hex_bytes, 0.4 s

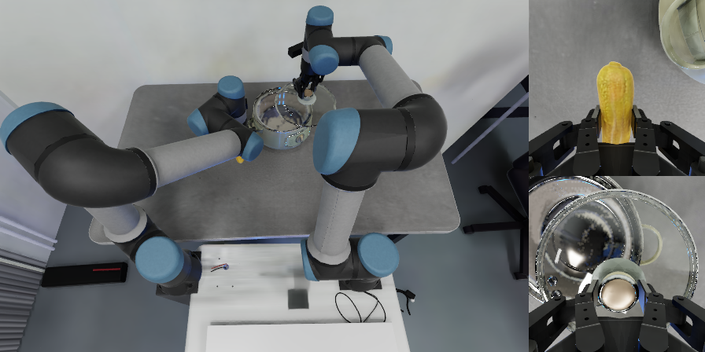R 153 779 779, 0 100 0, 84 0 54, 43. L -102 878 611, -1 100 0, 99 1 12, 31. Camera 998, -1 88 48, 100 1 0

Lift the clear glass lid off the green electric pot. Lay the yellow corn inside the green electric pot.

7659027FF800800800F6B85486E6FB7EC7FD8DFFFD
